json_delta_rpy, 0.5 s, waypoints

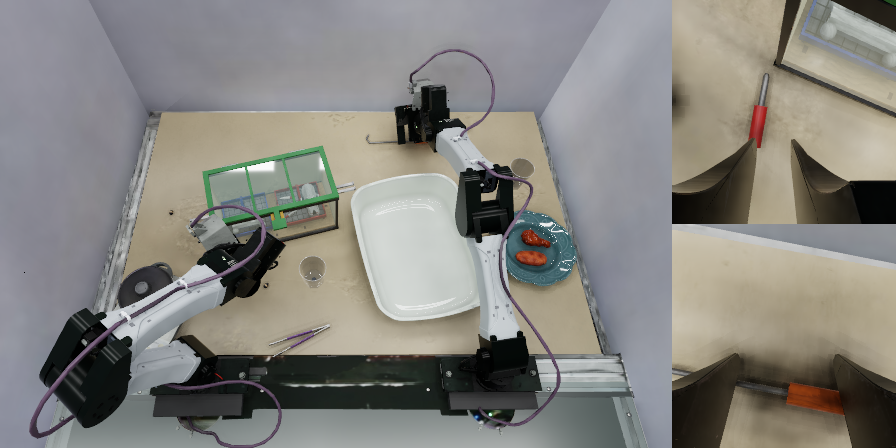R 658 -203 19, 75 14 -65, 19 -98 0, 78. L 224 244 75, 60 40 -70, 61 -79 7, 27. Camera -150 22 976, 47 0 -88, -1 -100 0

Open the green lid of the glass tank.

{"right": {"position": {"x": -13.1, "y": -2.8, "z": -11.9}, "rotation": {"roll": 0.2, "pitch": 0.5, "yaw": -1.8}, "grip": 0.90}, "left": {"position": {"x": 13.8, "y": -77.9, "z": 78.3}, "rotation": {"roll": 18.5, "pitch": -20.3, "yaw": -16.2}, "grip": 0.51}}
